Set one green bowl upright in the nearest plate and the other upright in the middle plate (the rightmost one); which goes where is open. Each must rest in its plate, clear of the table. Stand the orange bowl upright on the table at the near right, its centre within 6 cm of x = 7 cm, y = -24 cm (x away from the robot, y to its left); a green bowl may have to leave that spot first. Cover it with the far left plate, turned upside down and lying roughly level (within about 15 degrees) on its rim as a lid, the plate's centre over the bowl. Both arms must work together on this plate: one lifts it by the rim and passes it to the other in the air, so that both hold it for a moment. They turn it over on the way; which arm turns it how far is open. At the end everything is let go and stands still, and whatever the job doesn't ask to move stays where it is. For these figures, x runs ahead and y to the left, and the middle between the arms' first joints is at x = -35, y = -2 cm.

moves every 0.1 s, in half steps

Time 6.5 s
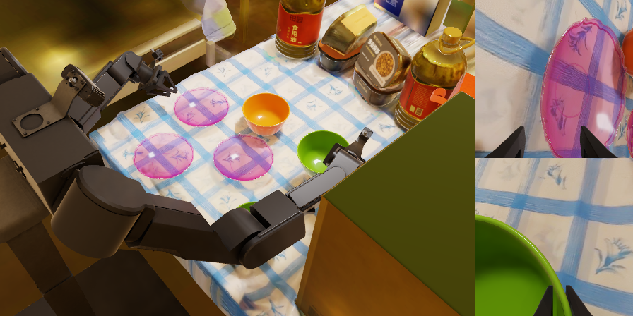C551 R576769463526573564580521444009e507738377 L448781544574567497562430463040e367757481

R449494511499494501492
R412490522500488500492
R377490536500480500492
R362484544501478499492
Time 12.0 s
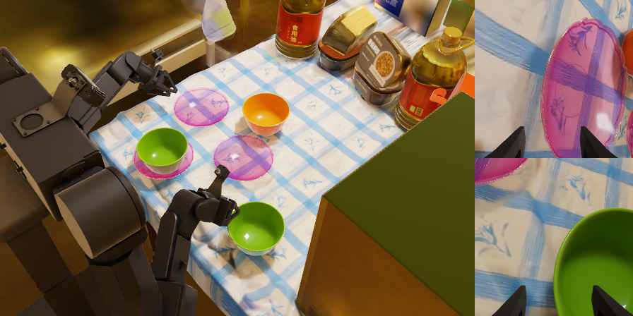C551 R496773427554573542577477441046e467760332 L448781544574567497562430463040e367757481

R507490495
R507490495e491500495
R506492497e493502496
R501498496
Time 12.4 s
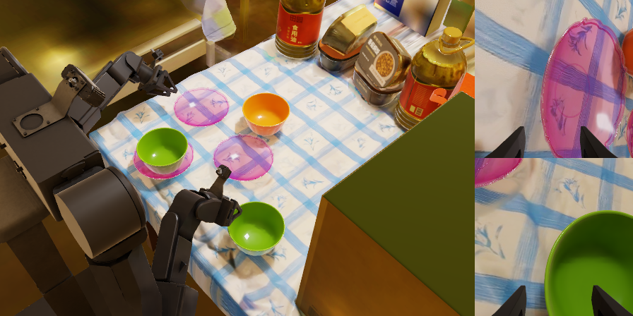C551 R498772426555572542577476440046e466760332 L448781544574567497562430463040e367757481

hold
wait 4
R507516504
R515530511
R519548512499502501500
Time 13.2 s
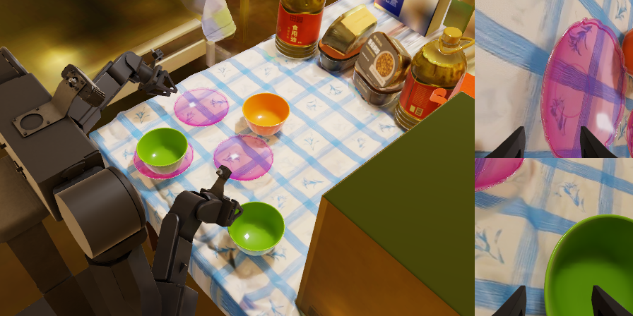C551 R499774427556571544577476440046e466760332 L448781544574567497562430463040e367757481

R522558515
R520552513
R520546510
R513528507
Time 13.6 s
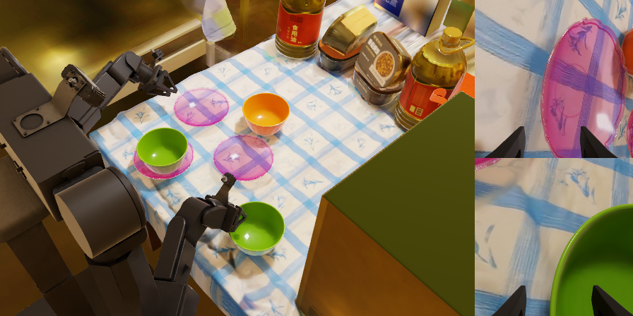C551 R501783428555572542577477440046e465760332 L448781544574567497562430463040e367757481

R509512505
R506500508
R506500508
R505500507503500500460
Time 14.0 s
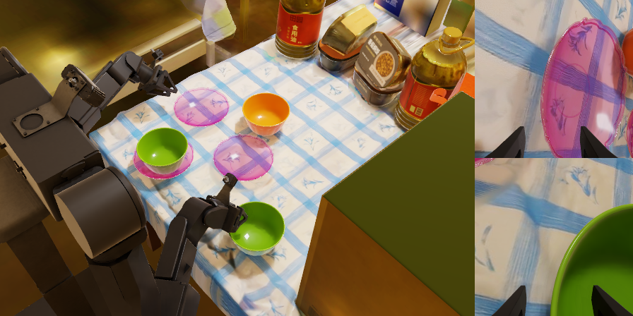C551 R502784429555572543577477440039e466760333 L448781544574567497562430463040e367757481

R503502503500500500460
R501502499500500500468
R501502501500500500489
R499504499499500501492
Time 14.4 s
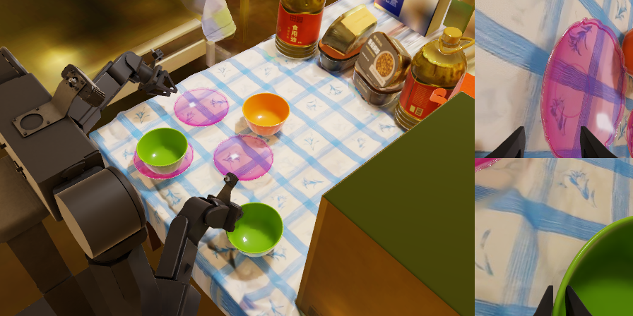C551 R502784429555572543577477440009e466760333 L448781544574567497562430463040e367757481

R499504499500500500492
R499504499500500500492
R499486499
R499468499
R501438501
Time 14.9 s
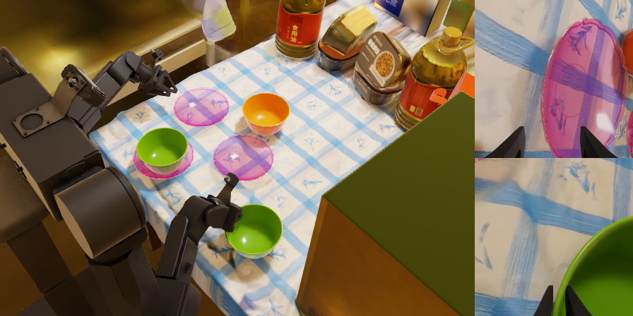C551 R501783428553575540577477440008e467760334 L448781544574567497562430463040e367757481

R503414506506500497493
R509408511510500493493
R510424509510498493493
R504454504505498494493
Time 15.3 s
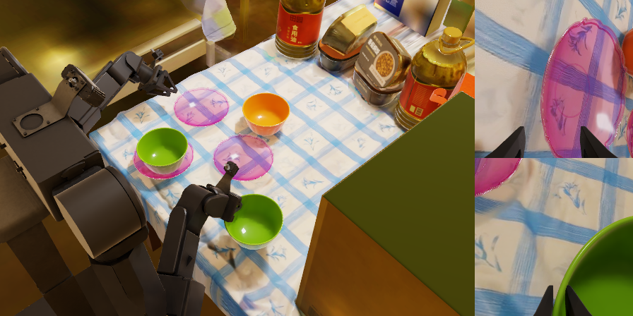C551 R501773429553574541577478440008e469760336 L448781544574567497562430463040e367757481

R504472501505500494493e496502502
R506480500504500496493e494502500
R504484498
R499484501
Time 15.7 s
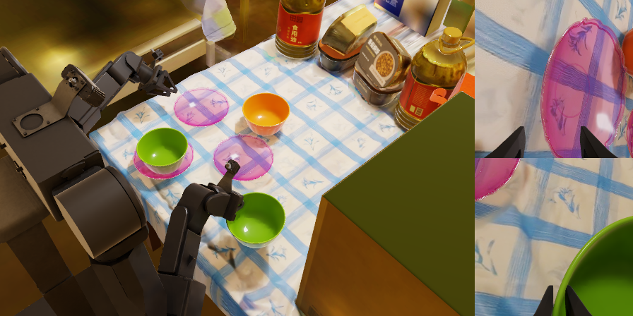C551 R502771429554573541577477440008e469760336 L448781544574567497562430463040e367757481

R496484502
R499488501
R500492500
hold
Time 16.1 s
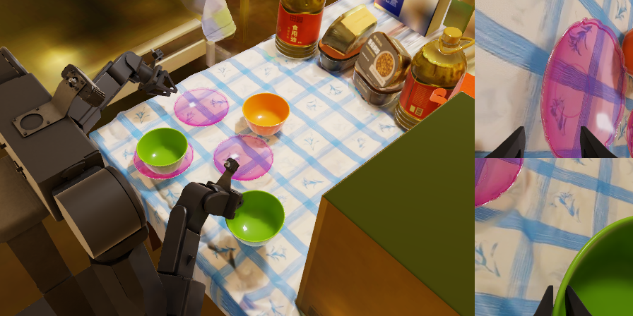C551 R502770430554572542577478440008e469760336 L448781544574567497562430463040e367757481

hold
hold
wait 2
R495494523500494500493
R489490547500490500493
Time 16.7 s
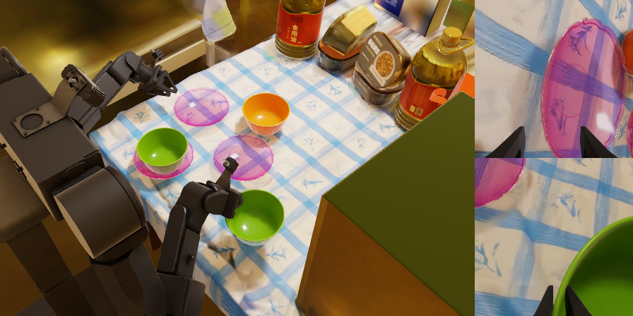C551 R502769431554572543577478441008e470761338 L448781544574567497562430463040e367757481

R481484589501480499493
R475484616501474499493
R470496627499472501493
R469506629497470503493
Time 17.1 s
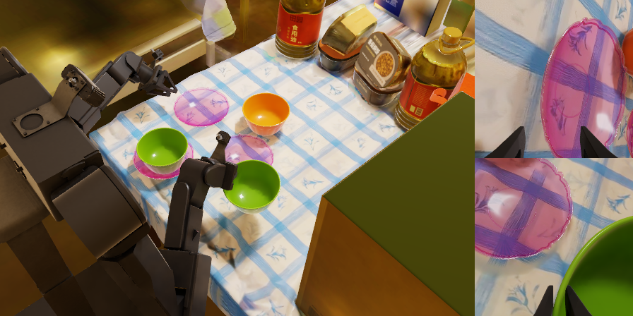C551 R497764452547571553586478454008e474762354 L448781544574567497562430463040e367757481

R470512630496470502493
R471514629496470499493e517490603
R471516626496470499493e514486600
R468520620494474503493
